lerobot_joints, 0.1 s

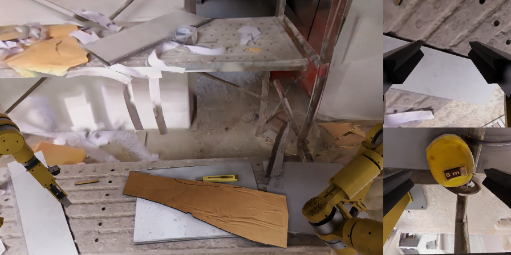R joints -48 93 151 -104 -54 125 -65, 379 -478 44, -20 6 -98, -1 -100 -6, 91. L joints 26 48 -50 -88 -67 116 -6, 467 478 106, 3 -6 -100, -65 -76 3, 65. Camera -43 3 935, 72 0 -69, -1 -100 -2
{"right_j1.pos": -48.2, "right_j2.pos": 93.5, "right_j3.pos": 150.6, "right_j4.pos": -104.1, "right_j5.pos": -53.8, "right_j6.pos": 124.8, "right_j7.pos": -64.7, "right_grip.pos": 100, "left_j1.pos": 25.6, "left_j2.pos": 48.1, "left_j3.pos": -49.6, "left_j4.pos": -88.0, "left_j5.pos": -67.3, "left_j6.pos": 115.9, "left_j7.pos": -6.3, "left_grip.pos": 71}

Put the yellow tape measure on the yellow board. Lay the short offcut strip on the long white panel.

{"right_j1.pos": -48.6, "right_j2.pos": 93.7, "right_j3.pos": 150.6, "right_j4.pos": -104.7, "right_j5.pos": -53.7, "right_j6.pos": 124.7, "right_j7.pos": -64.8, "right_grip.pos": 100, "left_j1.pos": 21.7, "left_j2.pos": 50.5, "left_j3.pos": -46.5, "left_j4.pos": -76.7, "left_j5.pos": -66.4, "left_j6.pos": 110.5, "left_j7.pos": 12.9, "left_grip.pos": 57}
